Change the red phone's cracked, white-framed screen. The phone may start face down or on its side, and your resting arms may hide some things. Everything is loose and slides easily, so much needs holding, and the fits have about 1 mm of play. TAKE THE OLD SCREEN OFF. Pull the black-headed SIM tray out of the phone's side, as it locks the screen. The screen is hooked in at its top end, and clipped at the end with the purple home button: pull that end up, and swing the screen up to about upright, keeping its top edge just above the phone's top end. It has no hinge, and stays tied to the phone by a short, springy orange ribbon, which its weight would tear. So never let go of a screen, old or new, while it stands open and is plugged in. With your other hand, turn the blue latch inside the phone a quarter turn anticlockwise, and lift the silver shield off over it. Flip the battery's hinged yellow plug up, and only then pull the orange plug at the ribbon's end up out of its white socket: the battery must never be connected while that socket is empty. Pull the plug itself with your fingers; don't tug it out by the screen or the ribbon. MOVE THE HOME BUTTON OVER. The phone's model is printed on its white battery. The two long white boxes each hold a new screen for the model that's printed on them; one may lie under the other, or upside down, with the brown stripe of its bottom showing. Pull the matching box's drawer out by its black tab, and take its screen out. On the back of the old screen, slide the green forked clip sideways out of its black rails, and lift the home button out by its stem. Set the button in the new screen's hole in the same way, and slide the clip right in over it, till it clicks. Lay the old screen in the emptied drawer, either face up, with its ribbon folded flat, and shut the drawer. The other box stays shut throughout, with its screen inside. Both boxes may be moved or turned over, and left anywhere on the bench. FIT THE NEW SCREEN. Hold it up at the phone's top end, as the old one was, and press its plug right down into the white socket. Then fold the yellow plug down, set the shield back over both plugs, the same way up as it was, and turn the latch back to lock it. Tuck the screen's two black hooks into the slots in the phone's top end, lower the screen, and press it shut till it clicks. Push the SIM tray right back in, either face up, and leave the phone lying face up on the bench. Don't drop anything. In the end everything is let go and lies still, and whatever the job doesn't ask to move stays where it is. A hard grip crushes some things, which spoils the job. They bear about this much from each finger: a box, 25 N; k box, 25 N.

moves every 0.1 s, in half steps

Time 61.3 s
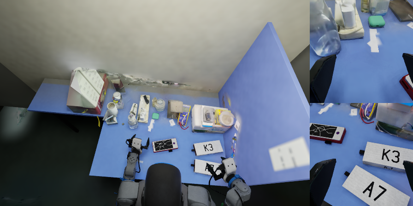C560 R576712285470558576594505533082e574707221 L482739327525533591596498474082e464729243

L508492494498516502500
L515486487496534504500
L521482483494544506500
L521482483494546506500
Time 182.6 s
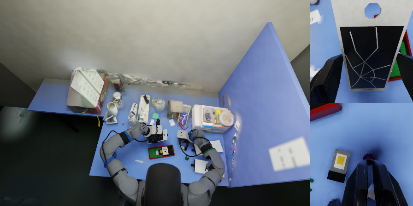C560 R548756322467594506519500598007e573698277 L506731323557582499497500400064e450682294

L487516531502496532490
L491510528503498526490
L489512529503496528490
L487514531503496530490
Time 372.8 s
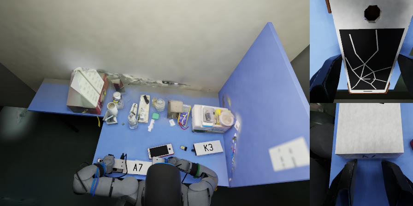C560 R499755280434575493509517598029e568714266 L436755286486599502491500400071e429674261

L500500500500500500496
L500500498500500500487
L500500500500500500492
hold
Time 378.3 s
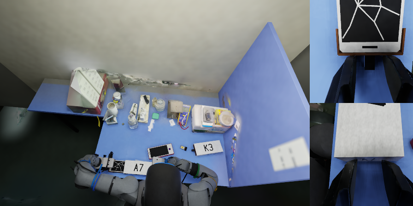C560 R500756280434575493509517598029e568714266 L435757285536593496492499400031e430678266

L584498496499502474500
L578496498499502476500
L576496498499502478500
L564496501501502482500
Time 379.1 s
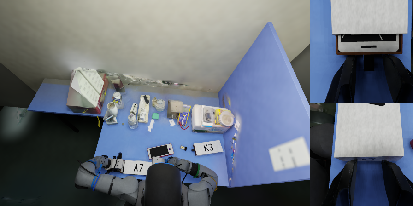C560 R500756280434575493509517598029e568714266 L451757284549587495492498400031e430678266

L526496505
L526494505
L528494505
L530494503
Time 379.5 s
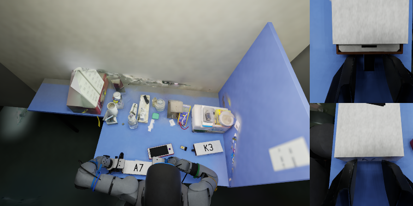C560 R500756280434575493509517598029e568714266 L453757284549587495493498400031e430677266

L528496503502504496500
L522494503502504496500
L516494503504504496500
L514494503504504496500
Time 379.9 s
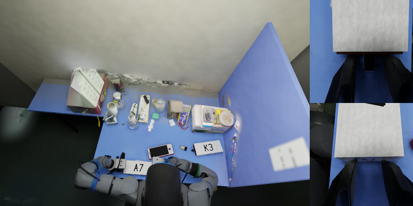C560 R499756280434575493509517598029e568714266 L455757284549587495493498400031e430677266

L514494505504504496500
L514496505502504496500
L512496503
L508498502
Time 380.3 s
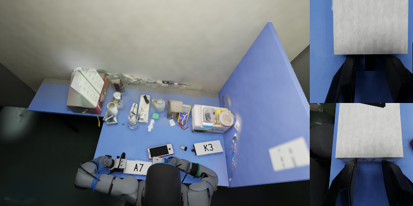C560 R499756280434575493509517598029e568714266 L456756284550587495492499400031e430677266

L506498502
L506498502
L506498500
L504498500
L504498500
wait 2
R506494500 L496488500
R514490497 L490478500
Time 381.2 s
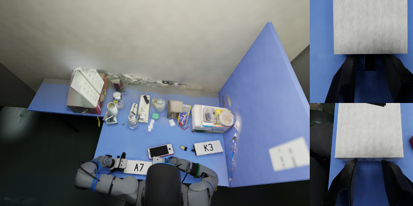C560 R500755280434575494510517598029e569714266 L457755284551586496491500400031e430677265

R518484497 L484472503
R520486495 L476476501
R536462498498502500500 L502458510498494510500
R552434504500506500500 L533438518499490516500
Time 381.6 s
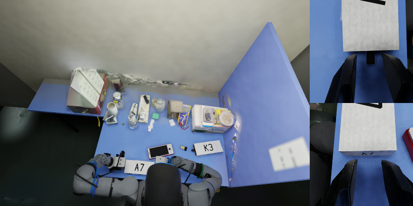C560 R505750281434575495510515598029e573711265 L457748286551586496490502401031e429674260

R550442506500508498500 L541454518497488516540
R536464504500508500500 L532480508495490514540
R528484507500508500500 L520498509495490514538
R530490509500508498500 L519498513497490512519
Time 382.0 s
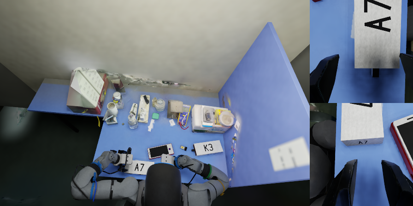C560 R511744283434575500515513598029e578706262 L465743288546589496493500400078e429673257

R529490511502508500500 L521500515497490512507
R531490511502508500500 L519500515499488512500
R531490511502508500500 L519500515499488512500
R524490509500506500500 L513500511499490512500
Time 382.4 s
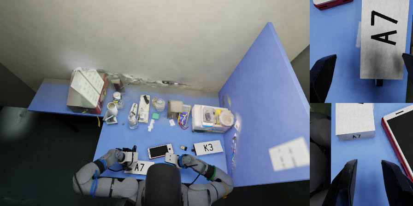C560 R516742285433574504519511598029e582703259 L470742290543590497495499400081e430673261

R524492509500506500500 L513502513499490512500
R528492509500508500500 L515502513499490512500
R533492510500510498500 L517502515499488512500
R531490513502510498500 L517500515499488512500
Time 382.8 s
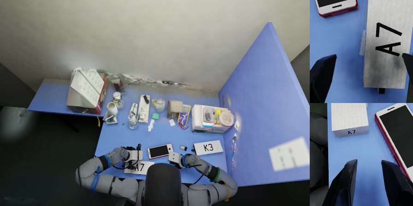C560 R520740286433574508522510597029e584700256 L475742292539592498498498400081e431674268

R531490513502508500500 L517500517501488512500
R531490511502508500500 L519502517501490512500
R533490512500508500500 L517502517501490512500
R529492513500508498500 L511502516500490510500
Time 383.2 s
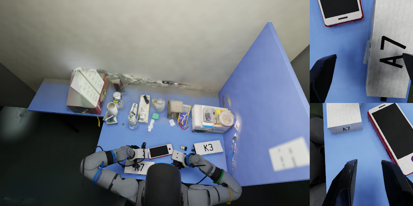C560 R524738288433574511526509596029e586697253 L481742293535594498500498400081e434674276

R529492513500510498500 L511502518500490510500
R531492513500510498500 L515502519501490512500
R535492512500510498500 L517502521501490514500e524514541
R535492514502510500500 L517502521501488512500e526516539
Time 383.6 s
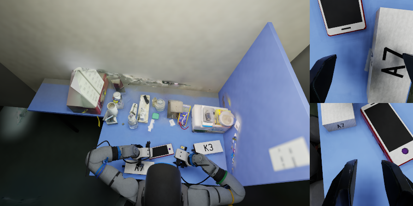C560 R529737290434574515530507595029e587694251 L486742295531595497502496400081e439675283

R535490514502510500500 L517502525503488512500
R535490516502510500500e507470486 L519500527505490512500
R535488516502510498500 L519502523503490512500
R529492513502510498500 L511500522502490510500
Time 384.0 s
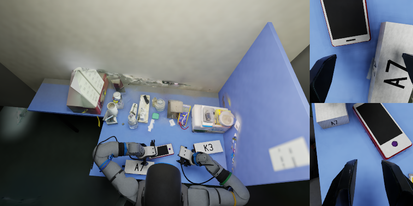C560 R533735292435573519533506594029e589690248 L491743297528596498506497400081e444677289

R529492513502510500500 L513500521502490510500
R533492514502510500500 L513502523503490512500
R537490516502510498500 L519504525503492512500
R537488518502510498500 L519502525503490512500
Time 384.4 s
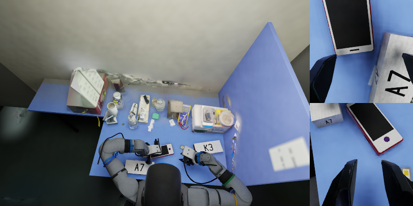C560 R538733294435573523537504593029e589687246 L496744298523597498508496400081e451678294

R537488516502510498500 L519502525505490512500
R537490516502512500500 L519502525503490512500
R535490516502510500500 L517502525502492510500
R531490517502510500500 L515500523502492510500
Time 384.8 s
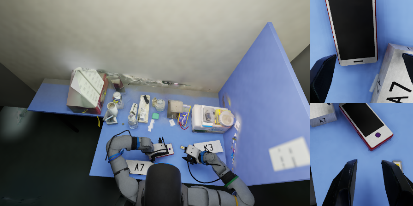C560 R542732296436572527541503591029e589685244 L501746301519598499512497401081e458679297

R531490515502508498500 L513500523504492508500
R531492513502510498500 L513500521504494508500
R529492513502508498500 L511498522504494508500
R527492513502508498500 L511498520502494508500e522514507
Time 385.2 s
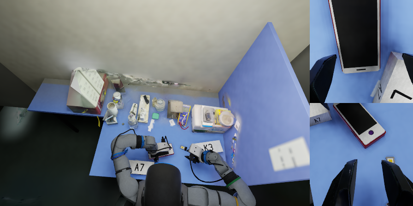C560 R545731297437571530544502590029e589683243 L504747302516599500514497401081e462680299

R527492511500508498500 L507498520502494508500e518516505
R524494509500508498500 L507498518502494506500
R522494509500508498500 L505496520504496506500
R520496509500506498500 L505498516504496506500
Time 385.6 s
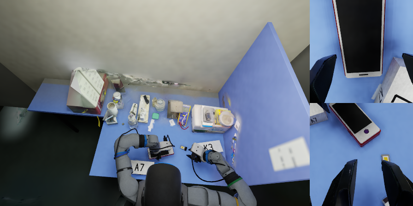C560 R548730298437571532546501589029e589682242 L507747304514599500515498401081e466683300

R520496509500506498500 L503500514502496506500
R520496507500506498500 L503498512502496506500
R520496507500506498500 L501498514502496506500
R520496507500506498500 L501498512502496506500
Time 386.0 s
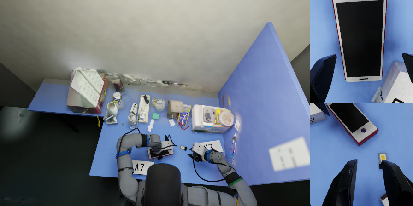C560 R549729299438571533548501588029e589682242 L509748304513599500517498401081e468683300

R518496507500506498500 L499498514502498506500
R518498505500506498500 L499496512502498506500
R518496505500506496500 L497496514502498506500
R518496507500506496500 L499496514502498506500
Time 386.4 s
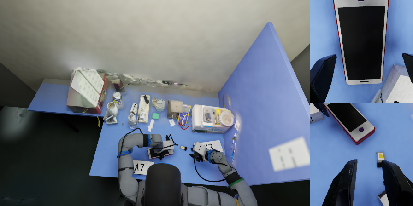C560 R551729300438571535549500587029e589682242 L510748305512599500517498402081e470684301

R516496507 L499496514502498506500e510508502
R516498507 L499496514504496508500e510508502
R518496507 L499496516504496506500
R518496507500506498500 L501496514504496506500
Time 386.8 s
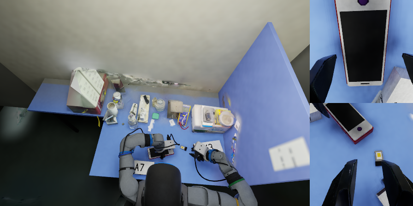C560 R552728300439571535549500587029e589681242 L511749305510599500518499402081e472685301

R518496507 L499496512
R514496505 L496496510
R512498505 L492496508
R510498504 L494494508
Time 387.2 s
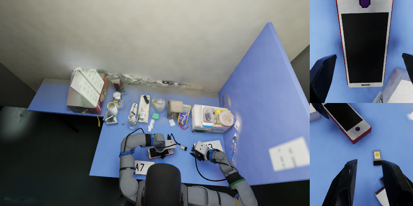C560 R552728301439571536550499587029e589681241 L511749306510600501519499402081e473685301

R510500502 L494494508
R510500504 L494494508
R508500504 L496496506
R506500502 L496496506
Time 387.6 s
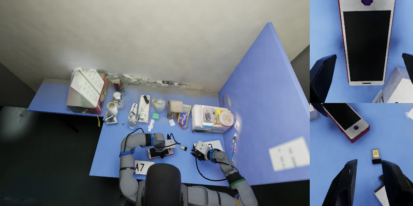C560 R553728301440571536551499586029e589681242 L511748306509600501519499402081e473685301

L498496504
hold
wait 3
L500516500
L502530502
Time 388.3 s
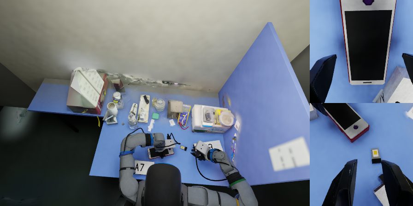C560 R554728301440571536551499586029e589681242 L511749307509600502519500402081e473685301

L502538502
L500528500
L500524500
L502522498
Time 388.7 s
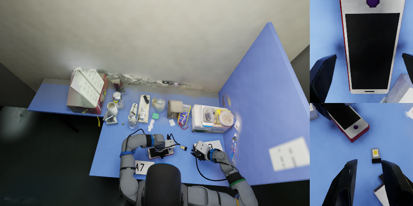C560 R554728301440571536551499586029e589681241 L511753307509600502520500402081e474688300

L502526496
L500524496
L500524496
L500524496
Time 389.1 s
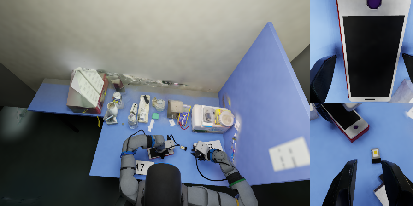C560 R554728301440571536551499586029e589681241 L511756307509600502520500402081e474690300

L500520496
L498514496
L498508496
L500508494
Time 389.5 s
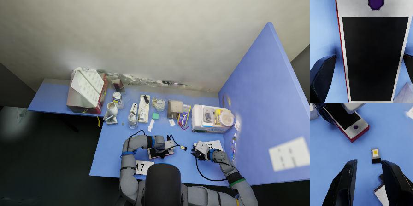C560 R554728301440571536551499586029e589681241 L511757308509600502520501402081e475690300

L500508494
L500506494
L500504496
hold
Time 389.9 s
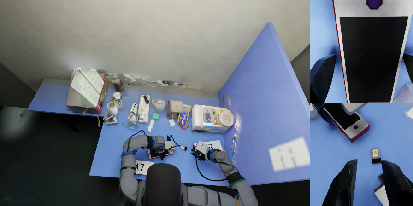C560 R554728301440571536551499586029e589681241 L511758307509600502520500402081e475691300

L500502498498500500477
L500502500498500500477
L500500500500500500487
L500500500500500500490
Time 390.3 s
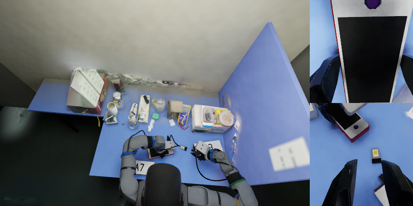C560 R554728301440571536551499586029e589681241 L511758307509600501520499402069e475691300

L500500500500500500490
L500500500500500500490
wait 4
L506500506500496500490
L512500509500494500490
L515500513500492500490
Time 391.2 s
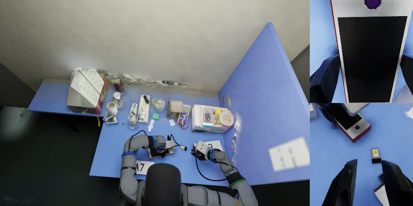C560 R554728301440571536551499586029e589681241 L512758308508600501521500402069e476691300

L510500510
L512500509500494498490
L514500507500494498490
L517500511500492498490
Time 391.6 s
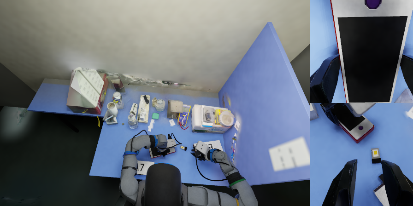C560 R554728301440571536551499586029e589681241 L514758309508600501524499403069e478691300

L517500511500494498490
L510500510
L506500506
L504500502
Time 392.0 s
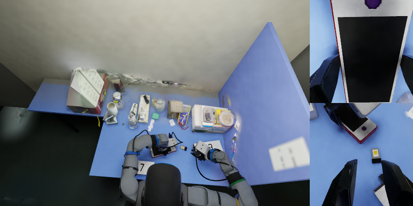C560 R554728301440571536551499586029e589681242 L515758310508600501527499404069e480691300

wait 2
L504500500
L504500500
L504500500
R502512504498500496512 L504500500500500498514
R502522508496498494512 L504500500
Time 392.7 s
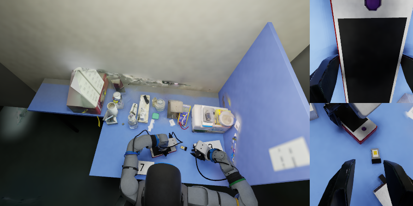C560 R553728302440571536551499586037e589681242 L516758310509600501527499404076e480691300

R502534510494498490507 L504500500500500500496
R504544506491498488500 L500500500500500500488
R504544504491498486500 L498500500500500500492
R506542506491498486500
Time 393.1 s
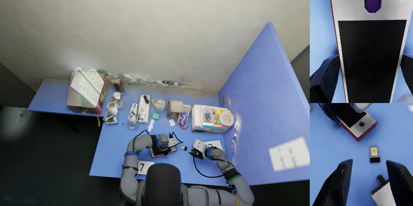C560 R553733304443576533550499587041e589685246 L516758310509600502527499404069e480691300

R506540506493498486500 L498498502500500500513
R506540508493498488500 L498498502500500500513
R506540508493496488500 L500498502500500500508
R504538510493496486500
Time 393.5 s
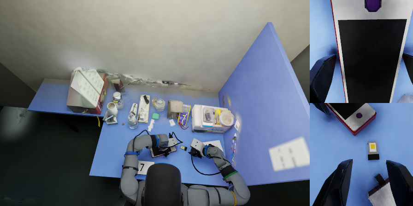C560 R553739305447580530548499588041e589689250 L516758310509600501527499404081e480691300

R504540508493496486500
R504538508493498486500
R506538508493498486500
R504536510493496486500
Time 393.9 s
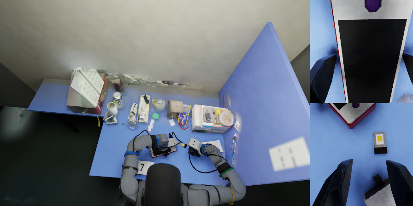C560 R554745307452584526547500588041e587692254 L516758310509600501527499404081e480691300

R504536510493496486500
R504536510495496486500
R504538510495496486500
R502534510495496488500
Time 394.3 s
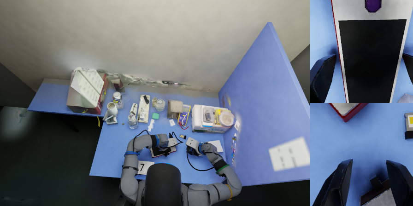C560 R554751309457588522546500589041e586695258 L516758310509600501526499404081e480691300

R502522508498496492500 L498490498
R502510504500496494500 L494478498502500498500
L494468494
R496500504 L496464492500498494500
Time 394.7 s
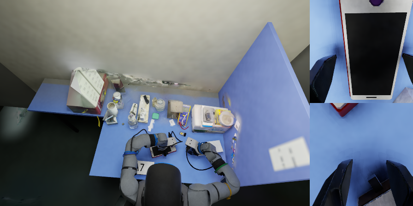C560 R555753309460589521545500589041e585696259 L515755311509600503526501404081e478689300

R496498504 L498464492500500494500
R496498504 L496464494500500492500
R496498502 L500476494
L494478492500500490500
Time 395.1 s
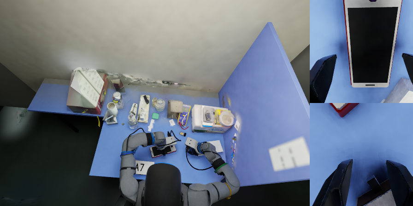C560 R555753309460589521544499590041e585696259 L513750310512599504526501403081e473686300

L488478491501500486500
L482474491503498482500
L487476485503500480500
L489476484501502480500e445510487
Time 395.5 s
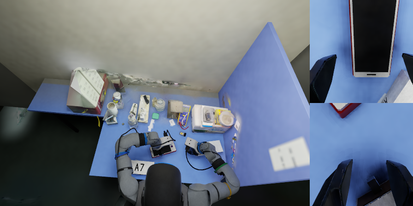C560 R554753309460589521544499590041e585696259 L509746310520598506527501404081e465685299

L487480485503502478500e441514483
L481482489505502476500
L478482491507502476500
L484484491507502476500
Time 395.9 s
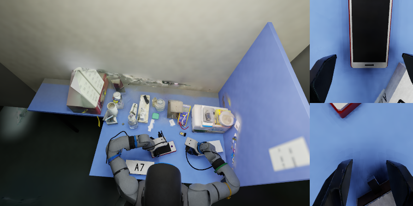C560 R554753309460589521544499590041e585696259 L504743308531595509528500404081e454687295

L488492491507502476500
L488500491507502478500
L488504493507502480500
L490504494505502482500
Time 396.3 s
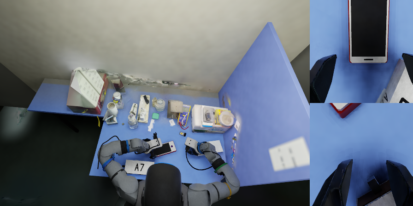C560 R554753309460589521544499590041e585696259 L501744307542590512527500404081e445687290

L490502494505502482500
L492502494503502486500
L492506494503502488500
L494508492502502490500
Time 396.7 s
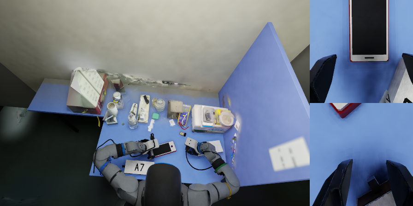C560 R554753309460589521544499590041e585696259 L499744306549586513527500404081e441687286

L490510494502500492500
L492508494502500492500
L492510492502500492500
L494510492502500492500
